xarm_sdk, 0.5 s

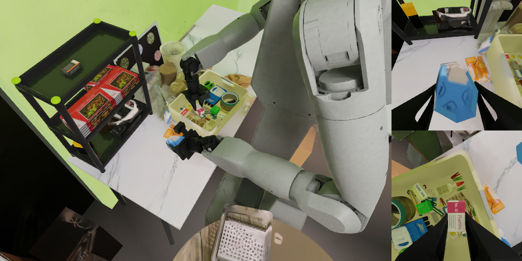R 371 -44 119, -32 21 -92, 55 84 0, 32. L 356 172 117, 76 -14 -64, -18 -98 0, 71. Camera 47 654 1022, 25 -52 -82, -90 -44 0
right.set_servo_cartesian([370.7, -44.2, 118.9, 179.9, -22.5, 146.7])
right.set_gripper_position(298)
left.set_servo_cartesian([355.8, 172.1, 117.4, 179.6, -50.4, -10.0])
left.set_gripper_position(670)

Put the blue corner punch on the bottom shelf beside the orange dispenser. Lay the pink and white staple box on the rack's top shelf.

right.set_servo_cartesian([386.2, -34.7, 150.4, 179.4, -24.1, 141.3])
right.set_gripper_position(204)
left.set_servo_cartesian([372.7, 186.2, 115.0, 179.9, -53.7, -10.5])
left.set_gripper_position(569)
